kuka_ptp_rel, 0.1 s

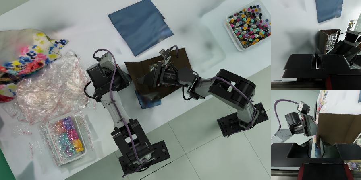R joints 39 117 37 76 -17 77, 309 129 93, 55 83 -8, 12 -17 -98, 29. L joints 9 101 58 -26 41 -6, 341 165 54, 36 -60 -71, -2 -77 64, 0. Camera 126 217 1365, 12 -4 -99, -36 -93 0

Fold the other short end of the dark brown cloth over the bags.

R: PTP_REL {A1 -1.65, A2 -2.98, A3 -1.83, A4 -1.59, A5 -1.54, A6 -0.28}
R: GRIP(30.1)
L: PTP_REL {A1 -0.26, A2 -0.35, A3 -0.14, A4 0.05, A5 0.04, A6 -0.39}
